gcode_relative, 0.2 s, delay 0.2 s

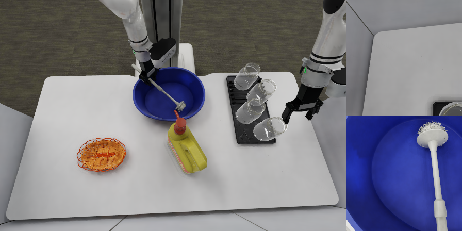R 267 -51 75, 7 8 -99, 77 -64 0, 25. L 485 426 179, 40 23 -89, 8 -97 -21, 61. Camera 648 13 650, -36 3 -93, 4 100 2

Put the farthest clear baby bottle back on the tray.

T1 G91 G1 X-0.4 Y0.0 Z4.4 A0.0 B0.0 C0.0 S26.4
T2 G91 G1 X0.0 Y0.0 Z0.0 A0.0 B0.0 C0.0 S62.0
